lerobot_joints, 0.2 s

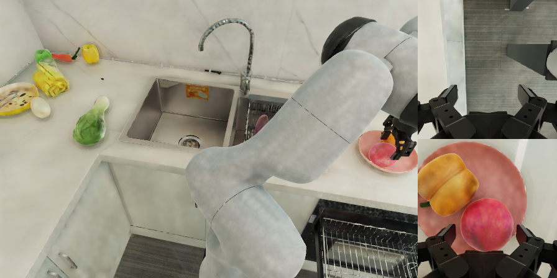R joints -137 42 5 -93 -5 136 -5, -470 -754 276, 0 0 -100, -17 98 0, 85. L joints 0 -40 0 -153 -1 112 44, 329 249 542, -1 -1 -100, -100 -2 1, 85. Camera 4 -4 1006, 13 -67 -73, -98 -20 1
{"right_j1.pos": -137.0, "right_j2.pos": 42.5, "right_j3.pos": 4.9, "right_j4.pos": -93.5, "right_j5.pos": -5.1, "right_j6.pos": 136.2, "right_j7.pos": -4.9, "right_grip.pos": 100, "left_j1.pos": 0.1, "left_j2.pos": -40.1, "left_j3.pos": 0.0, "left_j4.pos": -152.7, "left_j5.pos": -0.6, "left_j6.pos": 111.6, "left_j7.pos": 44.2, "left_grip.pos": 100}

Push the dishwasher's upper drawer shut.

{"right_j1.pos": -137.7, "right_j2.pos": 37.3, "right_j3.pos": 5.4, "right_j4.pos": -95.1, "right_j5.pos": -4.5, "right_j6.pos": 132.3, "right_j7.pos": -5.6, "right_grip.pos": 100, "left_j1.pos": 0.1, "left_j2.pos": -40.1, "left_j3.pos": 0.0, "left_j4.pos": -152.7, "left_j5.pos": -0.6, "left_j6.pos": 111.6, "left_j7.pos": 44.2, "left_grip.pos": 100}
